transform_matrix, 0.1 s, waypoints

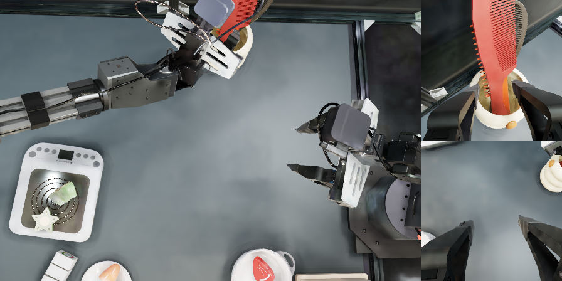R 92 -200 232, 19 64 -74, 95 -31 -3, 53. L 337 -95 131, 68 -51 -53, -57 -82 5, 40. Camera 4 -2 854, 16 -9 -98, -1 -100 9
right matrix: 0.247 0.951 0.189 0.092 0.702 -0.310 0.641 -0.200 0.668 -0.026 -0.744 0.232; gripper: 0.053
left matrix: 0.461 -0.575 0.676 0.337 -0.271 -0.817 -0.509 -0.095 0.845 0.052 -0.532 0.131; gripper: 0.040

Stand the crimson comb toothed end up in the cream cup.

right matrix: 0.248 0.951 0.183 0.092 0.703 -0.307 0.642 -0.200 0.667 -0.030 -0.744 0.233
left matrix: 0.454 -0.575 0.681 0.330 -0.267 -0.817 -0.511 -0.090 0.850 0.050 -0.524 0.143; gripper: 0.041
